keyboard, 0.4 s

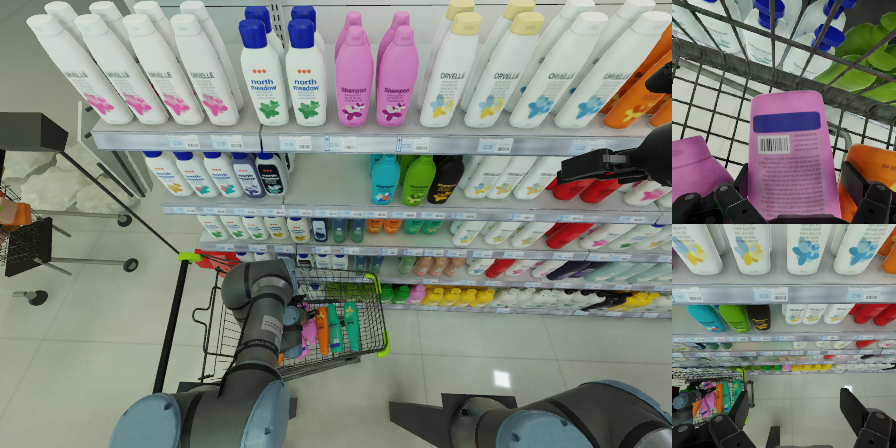R 386 344 288, 4 88 47, 100 -2 -4, 88. L -173 1440 328, 12 97 19, 93 -18 31, 87. Camera 755, -2 85 52, 100 2 0

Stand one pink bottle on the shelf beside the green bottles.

L> s1 x4
